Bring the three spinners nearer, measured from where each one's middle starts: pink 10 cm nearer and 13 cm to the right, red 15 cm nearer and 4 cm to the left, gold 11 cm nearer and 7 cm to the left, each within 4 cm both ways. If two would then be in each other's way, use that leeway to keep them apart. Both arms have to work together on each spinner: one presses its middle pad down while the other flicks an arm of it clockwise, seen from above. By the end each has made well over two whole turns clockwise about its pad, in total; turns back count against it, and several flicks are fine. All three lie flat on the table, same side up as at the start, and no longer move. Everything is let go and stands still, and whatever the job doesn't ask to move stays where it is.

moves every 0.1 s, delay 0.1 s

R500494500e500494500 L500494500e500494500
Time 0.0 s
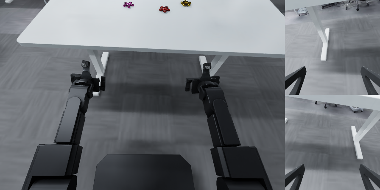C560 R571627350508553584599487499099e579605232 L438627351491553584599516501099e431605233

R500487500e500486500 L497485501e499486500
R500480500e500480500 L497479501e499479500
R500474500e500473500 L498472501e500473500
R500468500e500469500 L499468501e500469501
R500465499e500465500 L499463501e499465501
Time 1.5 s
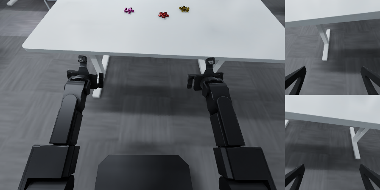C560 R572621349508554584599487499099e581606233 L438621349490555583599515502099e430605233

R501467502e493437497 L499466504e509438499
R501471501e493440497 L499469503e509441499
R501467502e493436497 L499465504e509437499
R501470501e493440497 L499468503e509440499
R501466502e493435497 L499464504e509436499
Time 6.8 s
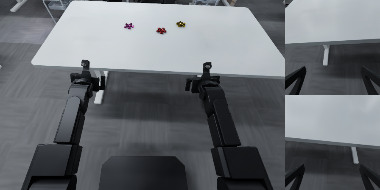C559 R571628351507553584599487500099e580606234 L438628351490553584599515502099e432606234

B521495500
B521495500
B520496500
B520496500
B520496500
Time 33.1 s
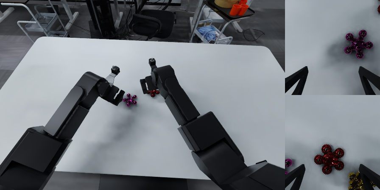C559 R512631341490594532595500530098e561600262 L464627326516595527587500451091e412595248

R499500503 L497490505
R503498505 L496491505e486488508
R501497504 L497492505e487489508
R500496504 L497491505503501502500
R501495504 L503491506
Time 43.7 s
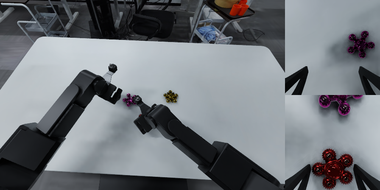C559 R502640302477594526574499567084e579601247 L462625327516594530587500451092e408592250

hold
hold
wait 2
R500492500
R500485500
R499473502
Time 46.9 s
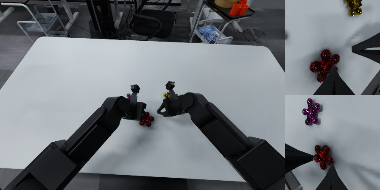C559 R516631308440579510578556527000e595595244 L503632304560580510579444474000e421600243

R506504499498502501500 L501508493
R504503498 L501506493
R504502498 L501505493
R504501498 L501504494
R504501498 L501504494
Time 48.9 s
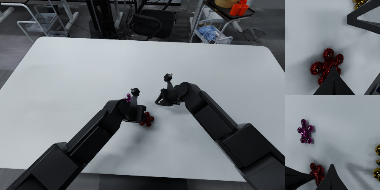C559 R514635322440579510579557523000e590595254 L503636302560579509579443476000e421601241

R485510497 L501502501
R484508496 L501502501
R486504491 L501502500
R490503488 L501501500
R491502487 L501501500
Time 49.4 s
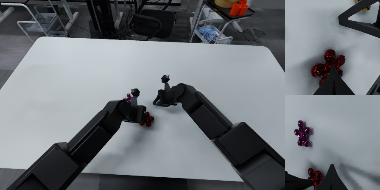C559 R512639321439579510579558522000e588595254 L503638303560579509579443476000e421601241

R491499491
R492494494 L500502499
R493493494 L500503499
R493494491 L500503499
R494495491 L499504498
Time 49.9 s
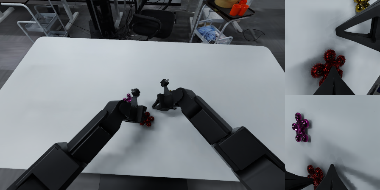C559 R511640317439579509578558522000e588596251 L503638303561579509578443476000e421601241

R495495493 L499504498
R496495497 L499504498
R497495499 L499504498
R498496500 L499504498
R498496500 L499504498
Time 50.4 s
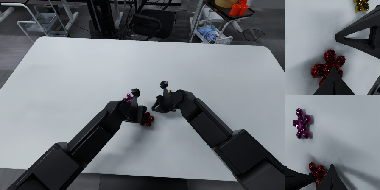C559 R510640315439579509578559522000e588597250 L503638303561579510578443475000e422601241

R498496500 L499504498
R498496500 L499504498
R498496500 L499504498
R499498500 L499504498
R500498500 L498504498
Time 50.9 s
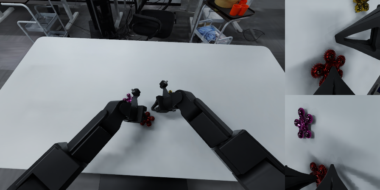C559 R510639315439579509578558523000e588597249 L504638303561579510578443475000e422601241

L498504498
L498504498
L498504498
R500499490 L498504498
R501499481 L498504498
R500500463 L498504498
R501500453 L498504498
R505497445 L498504498
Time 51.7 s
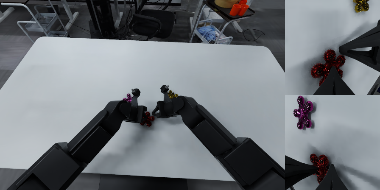C559 R511639307440579510579557523000e590597243 L504638303561579510578443475000e422601241

R508494441 L498504498
R511487457 L498504498
R511479474 L498504498
R505480494 L498504498
R502489500 L498504498
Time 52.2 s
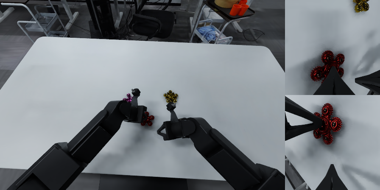C559 R515636286440579509578557524000e598595227 L504638303561579510578443475000e422601241

L498504498
L498504498
L498504498
L498504498
L498504498
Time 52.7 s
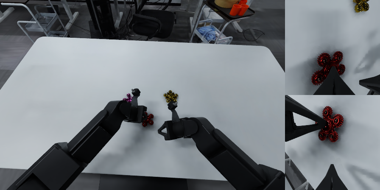C559 R516634286439579509578557524000e599595226 L504638303561579510578443475000e422601241

L498504498
L498504498
L498504498
L498504498
L498504498
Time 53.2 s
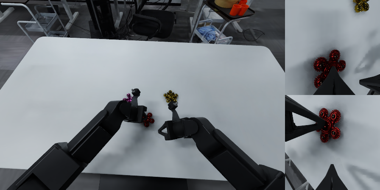C559 R516634286439579510578557524000e599595226 L504638303561579510578443475000e422601241

L498504498
L498504498
L498504498
L498504498
L498504498
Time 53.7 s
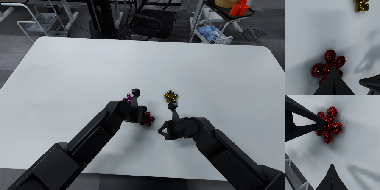C559 R516634287439579510578557524000e599595226 L504638303561579510578443475000e422601241

L498504498
L498504498
L498504498
L498504498
L498504498
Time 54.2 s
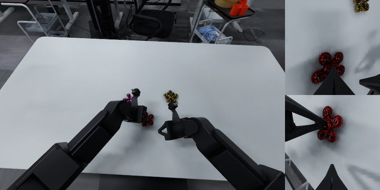C559 R516634286439579510578557524000e599595226 L504638303561579510578443475000e422601241

L498504498
L498504498
L498504498
L498504498
L498504498
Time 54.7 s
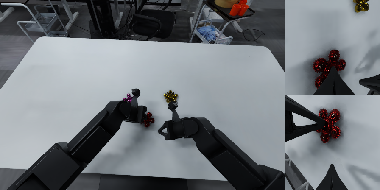C559 R516634286439579510578557524000e599595226 L504638303561579510578443475000e422601241

L498504498
L498504498
L498504498
L498504498
L498504498
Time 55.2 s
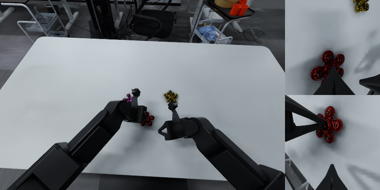C559 R516634286439579510578557524000e599595226 L504638303561579510578443475000e422601241

L498504498
L498504498
L498504498
L498504498
L498504498
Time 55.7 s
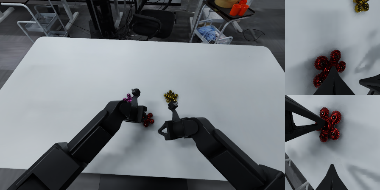C559 R516634286439579510578557524000e599595227 L504638303561579510578443475000e422601241

L498504498
L498504498
L498504498
L498504498
L498504498
L498504498
L498504498
L498504498
L498504498
L498504498
L498504498
L498504498
L498504498
L498504498
L498504498
L498504498
L498504498
L498504498
L498504498
L498504498
L498504498
L498504498
L498504498
L498504498
L498504498
L498504498
L498504498
L498504498
R498499507 L498504498
R496498515 L498504498
R494497526 L498504498
R492496531 L498504498
R493498525 L498504498
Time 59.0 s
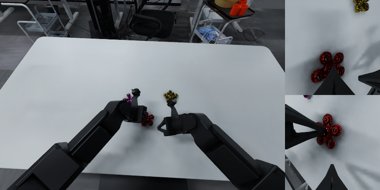C559 R515634291440579509579557524000e597596230 L504638303561579510578443475000e422601241

R492502518 L498504498
R491505514 L498504498
R491504513 L498504498
R491503510 L498504498
R493502509 L498504498
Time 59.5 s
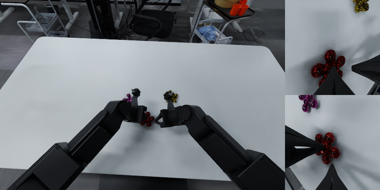C559 R513636298440579510579557523000e594597236 L504638303561579510578443475000e422601241

R494500507 L498504498
R495502505 L498504498
R496504503 L498504498
R496504502 L498504498
R496503502 L498504498
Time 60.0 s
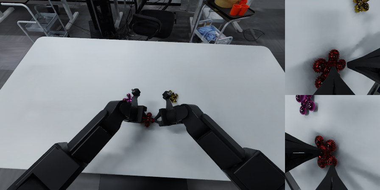C559 R512638300440579510579557524000e593598237 L504638303561579510578443475000e422601241

R495502501 L498504498
R495501501 L498504498
R496500501 L498504498
R496500501 L498504498
R496500501 L498504498
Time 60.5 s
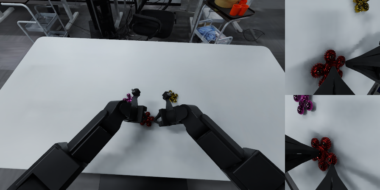C559 R512639300440579510579557524000e593597237 L504638303561579510578443475000e422601241

R496500501 L498504498
R496499501 L498504498
R496500501 L498504498
R496500501 L498504498
R498494500 L498502498
R501488499 L498501499
R505480499 L498494500
R508475500 L498488500
R512477500 L499478502
R510481499 L500469504
R500486508 L494471515504499499500
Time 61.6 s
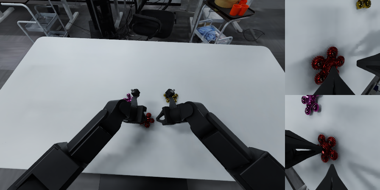C559 R515632299440579509579557523000e594596238 L503636301560580506579442479000e422601242

R493490518 L485478527505497500500
R487490529 L477483536504495500500
R482491534 L471484540503494500500
R482494528 L471488536502495501500
R484497528 L472488536502496501500e485486520
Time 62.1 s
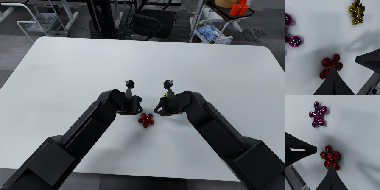C559 R511628309439579510578557524000e591596245 L497630310561579510579441482000e419599246

R484498530 L472487537502496501500e484485522
R484498529 L471488537503495503500
R483502529499500499500e485492533 L475497532503495501500
R484506527e486492531 L480505526503496500500
R486506526 L479510523501495502500
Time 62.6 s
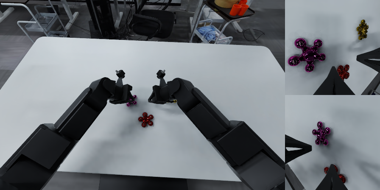C559 R505628321440579510579557523000e584596257 L488630322560579513580441486000e415595252

R490503516 L485502518501496501500
R492505512 L492497514
R492505512 L495496510
R491503514 L496497509
R491501512 L497496508
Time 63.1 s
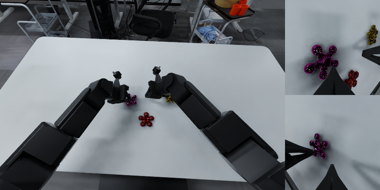C559 R502631329441580510579556523000e580594264 L484635325559580515581442489000e415595252

R493502510 L497495508
R493501509 L497495507
R493500509 L497495507
R492499509 L497496507
R493500509 L497496506
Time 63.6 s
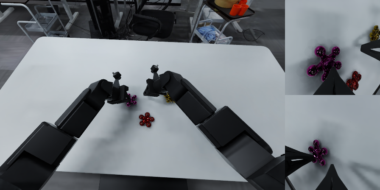C559 R500633332441580510580556523000e578594267 L484636326559580515581443489000e415595252

R495499506 L498494506
R496498504 L498493506
R496496503 L498492506
R496496503 L498492506
R496496502 L498492506
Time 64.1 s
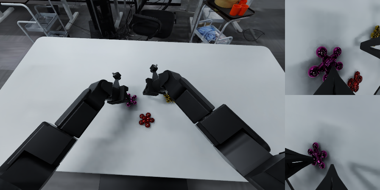C559 R499634333441580509580556523000e577593268 L484637326558580515581443489000e415595252

R496496503 L499493505
R496497502 L499493505
R497498501 L499494505
L500495503
L500497501
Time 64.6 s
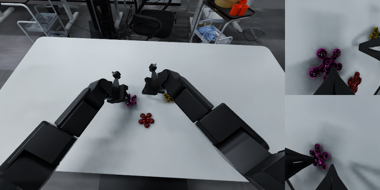C559 R498633334440580509579557523000e576593269 L483636327559579516581443489000e415595253

L501498500
hold
hold
hold
hold
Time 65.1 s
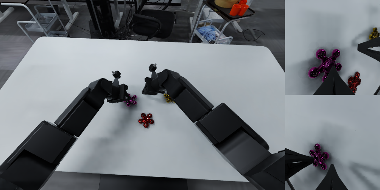C559 R498633334440580509579557523000e576593269 L483636327559579516581443489000e415595253

hold
hold
hold
hold
hold
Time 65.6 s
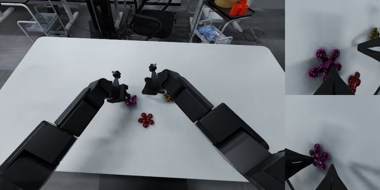C559 R498633334440580509579557523000e576593269 L483636327559579516581442489000e415595253

hold
hold
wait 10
R494499508 L500499501
R487500515 L500500501
R479499524 L500501502
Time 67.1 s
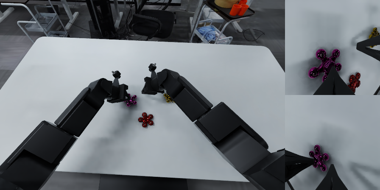C559 R497633336440580509579556523000e574592271 L483636327559579516581442488000e415595253

R476501526 L499502502
R485504519 L499502502
R486505519 L499502502
R486507521 L499501502
R485504520 L499501502
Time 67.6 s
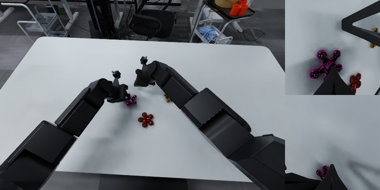C559 R487633347440579510579557524000e564588281 L483636328559579517581443488000e415595253

R489508506 L499503502
R496517494 L499505502
R501518490 L500504500
R502514486 L501503500
R503509485 L501502500
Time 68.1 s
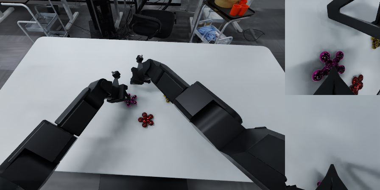C559 R482636350440579510579557523000e559585285 L483637328558579517581443488000e415595253

R504507484 L501503500
R504503489 L502502500
R508502493 L502503499
R511502494 L501504499
R512503491 L501504498
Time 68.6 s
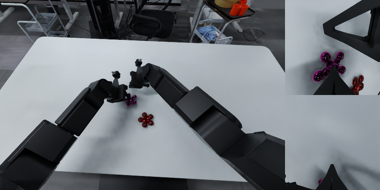C559 R481637346439579509578558523000e559588282 L483638329558579518581443488000e415595253

R511504489 L501505498
R510503492 L501505498
R509503495e510499498 L501505497
R508502498e509498499 L501505497
R509501499 L501505497
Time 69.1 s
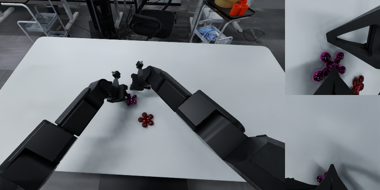C559 R482639343440579508579558523000e561589280 L483638329559579518581443487000e415595253

R508499501 L500504498
R508499502 L499504498
R506499501 L499503498
R504499501 L499503498
L499503498
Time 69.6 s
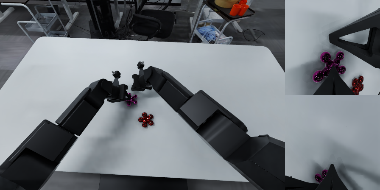C559 R484639343440579509579557523000e563589280 L483638329559579518581443487000e415595253

L499503498
L499503498
R505500490 L499503498
R508500481 L499504498
R515502466 L499504498
R518501457 L499503498
